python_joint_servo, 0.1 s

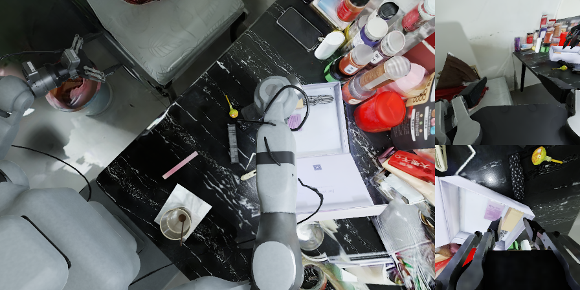R joints -136 -68 98 69 0 27 -71, 633 -99 97, 24 -1 -97, 26 96 5, 49. L joints 99 -64 -72 -133 -38 31 26, 417 349 150, 94 -22 -28, -23 -97 -1, 100. Camera 355 -130 1197, 7 7 -100, 70 -71 0
right.servo_j([-2.370, -1.193, 1.713, 1.205, 0.008, 0.475, -1.241])
right.gripper.move(0.049)
left.servo_j([1.733, -1.123, -1.257, -2.322, -0.660, 0.542, 0.453])
left.gripper.move(0.100)

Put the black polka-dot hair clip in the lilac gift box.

right.servo_j([-2.307, -1.205, 1.655, 1.305, 0.051, 0.544, -1.211])
right.gripper.move(0.050)
